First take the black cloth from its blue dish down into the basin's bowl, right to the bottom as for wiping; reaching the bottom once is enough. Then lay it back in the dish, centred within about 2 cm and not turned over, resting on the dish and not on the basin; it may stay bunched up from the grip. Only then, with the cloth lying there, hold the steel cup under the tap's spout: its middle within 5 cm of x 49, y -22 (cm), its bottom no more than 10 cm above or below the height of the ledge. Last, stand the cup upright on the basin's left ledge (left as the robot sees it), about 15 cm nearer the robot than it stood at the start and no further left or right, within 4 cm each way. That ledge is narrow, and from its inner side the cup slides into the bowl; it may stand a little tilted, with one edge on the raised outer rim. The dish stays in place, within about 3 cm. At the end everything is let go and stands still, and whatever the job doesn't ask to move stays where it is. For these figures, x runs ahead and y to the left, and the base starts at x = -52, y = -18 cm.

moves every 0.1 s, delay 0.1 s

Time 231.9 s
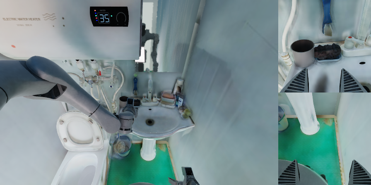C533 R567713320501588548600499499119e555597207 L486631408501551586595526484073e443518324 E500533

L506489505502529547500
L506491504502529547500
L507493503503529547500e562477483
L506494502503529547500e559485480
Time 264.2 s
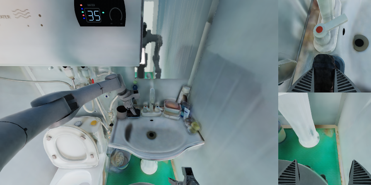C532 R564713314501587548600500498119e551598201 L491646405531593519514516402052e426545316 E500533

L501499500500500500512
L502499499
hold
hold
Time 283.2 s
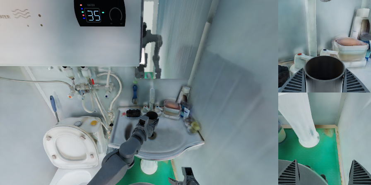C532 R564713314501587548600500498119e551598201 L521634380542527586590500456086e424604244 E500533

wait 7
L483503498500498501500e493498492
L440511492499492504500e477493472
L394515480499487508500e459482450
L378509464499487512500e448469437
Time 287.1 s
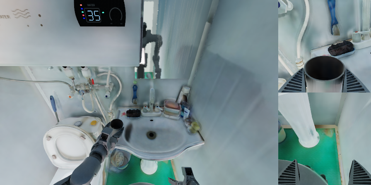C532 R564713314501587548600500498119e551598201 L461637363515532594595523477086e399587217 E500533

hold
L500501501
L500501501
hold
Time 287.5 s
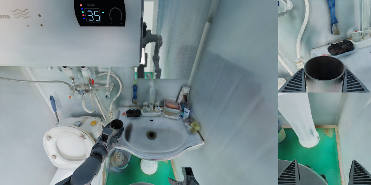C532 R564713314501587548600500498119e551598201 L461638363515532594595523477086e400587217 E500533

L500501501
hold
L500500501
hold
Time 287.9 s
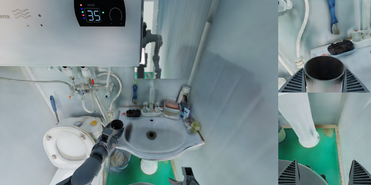C532 R564713314501587548600500498119e551598201 L461638363515532594595523477086e400587217 E500533

hold
hold
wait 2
L500500500500500500525
L500501500500499500525
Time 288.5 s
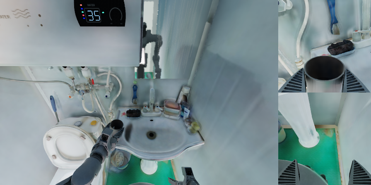C532 R564713314501587548600500498119e551598201 L461638364515532594595523477095e400587217 E500533

L500500500500500500516
hold
hold
hold
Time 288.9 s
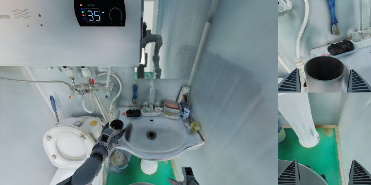C532 R564713314501587548600500498119e551598201 L461638364515531594595523477110e400587216 E500533

hold
L499498494
L498496489
L499495486
L499496489
L499495489
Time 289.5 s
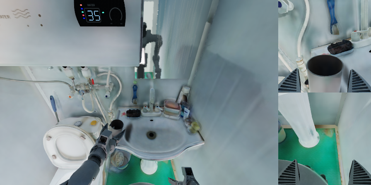C532 R564713314501587548600500498119e551598201 L460637359515532594594523477110e398584213 E500533

L498493488
L498493486
L498493487
L499493488
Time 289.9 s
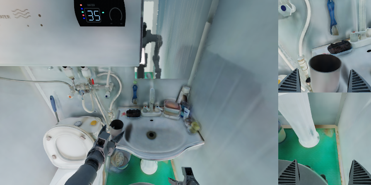C532 R564713314501587548600500498119e551598201 L460634354515532594595523477110e397581209 E500533

L499493489
L499494489
L499495490
L499496494
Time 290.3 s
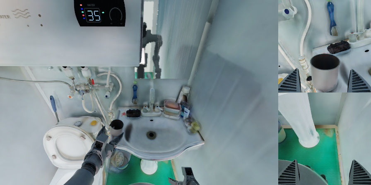C532 R564713314501587548600500498119e551598201 L459632351515532594595523477110e396578206 E500533

L499492495
L498487494
L499487492
L499488491
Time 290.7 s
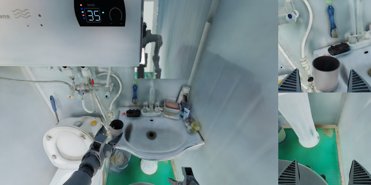C532 R564713314501587548600500498119e551598201 L459628349515531594594523477110e395576204 E500533

L499488491
L500493493
L500498496
hold
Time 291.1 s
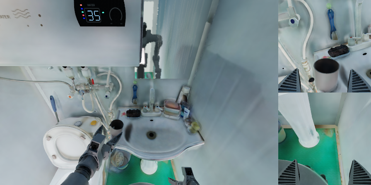C532 R564713314501587548600500498119e551598201 L459625346515532594594523477110e394573202 E500533

hold
hold
hold
hold
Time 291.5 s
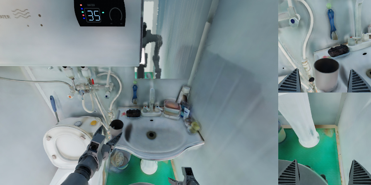C532 R564713314501587548600500498119e551598201 L459625346515532594595523477110e394573202 E500533

hold
hold
hold
hold
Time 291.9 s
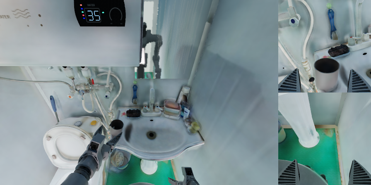C532 R564713314501587548600500498119e551598201 L458625346515532594595523477110e394573202 E500533

hold
hold
hold
hold
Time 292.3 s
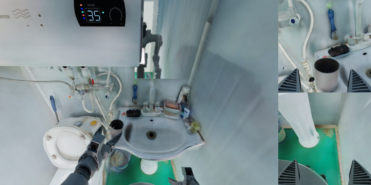C532 R564713314501587548600500498119e551598201 L458625346515532594595523477110e394573202 E500533

done
